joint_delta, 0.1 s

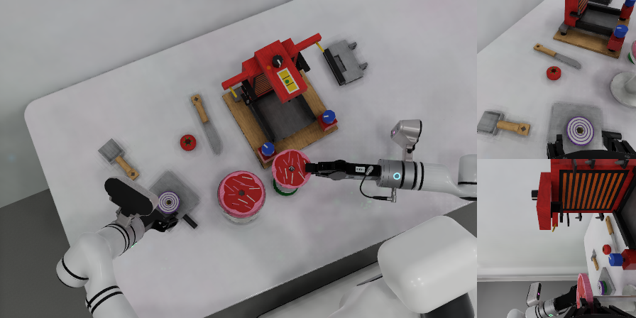R joints 16 104 -159 -51 27 -58 97, 315 5 146, 50 86 -3, -1 -3 -100, 9. L joints -26 -84 -82 -47 -86 70 -101, 392 311 67, 25 -43 -87, -87 -50 0, 62. Camera 124 261 1420, 21 -10 -97, -44 -90 0

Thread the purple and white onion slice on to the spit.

R499522511543477480516491 L500500500500500500500501
